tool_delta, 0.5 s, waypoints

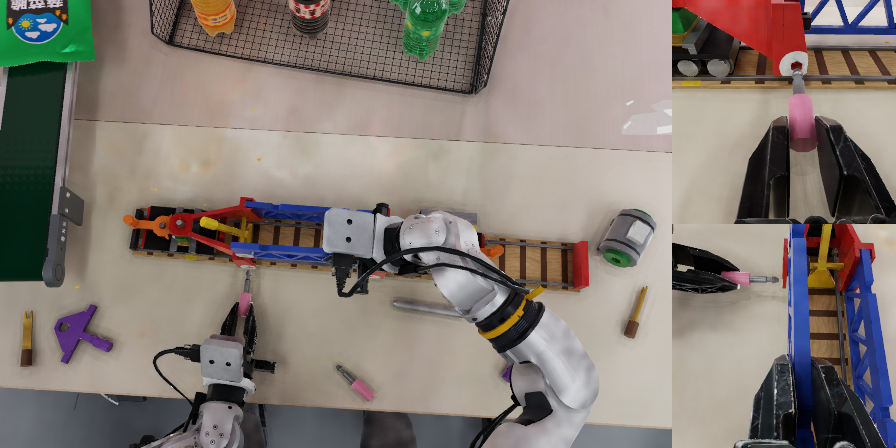R -7 734 159, -69 72 5, 7 0 100, 8. L -127 820 99, 10 27 96, 99 -2 -10, 14. Camera 850, 0 97 26, 100 0 0

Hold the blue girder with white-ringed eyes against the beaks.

R493500507500500500492 L500500500500500500486
